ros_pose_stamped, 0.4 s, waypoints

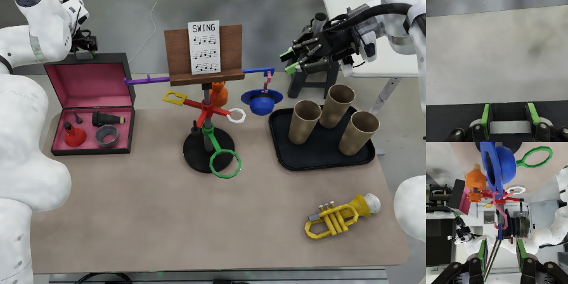R 618 -205 389, -12 86 -50, -99 -13 2, 45. L 863 430 225, 45 1 -89, 1 -100 -1, 51. Camera -1 -8 982, 54 0 -84, -2 -100 -1
right_pose: {position: {x: 0.6180, y: -0.2051, z: 0.3890}, orientation: {x: -0.648, y: 0.575, z: 0.380, w: 0.325}}
right_gripper: {position: 0.0445}
left_pose: {position: {x: 0.8634, y: 0.4300, z: 0.2252}, orientation: {x: -0.973, y: -0.003, z: -0.230, w: 0.003}}
left_gripper: {position: 0.0512}

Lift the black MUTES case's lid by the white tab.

right_pose: {position: {x: 0.6180, y: -0.2052, z: 0.3883}, orientation: {x: -0.654, y: 0.572, z: 0.378, w: 0.321}}
left_pose: {position: {x: 0.8750, y: 0.4286, z: 0.2133}, orientation: {x: -0.976, y: -0.003, z: -0.218, w: 0.003}}
left_gripper: {position: 0.0106}
